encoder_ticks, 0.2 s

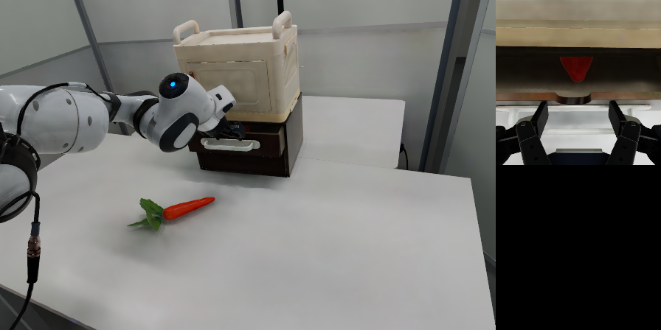R joints 0 28 1 -92 21 160 -30, 838 18 188, 64 14 -75, 22 -98 0, 75. Camera 130 -555 667, 68 49 -55, 52 -85 -13
2046,2366,2060,1007,2285,3868,1710,75

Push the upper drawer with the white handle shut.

2068,2432,2037,1117,2258,3812,1744,75
